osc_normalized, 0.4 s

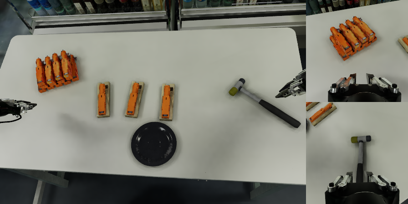R 549 -475 89, 1 50 -87, 78 -55 -31, 30. L 516 350 92, 51 -14 -85, -26 -97 0, 26. Camera 154 -205 872, 42 15 -90, 6 -99 -13

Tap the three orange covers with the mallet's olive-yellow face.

done
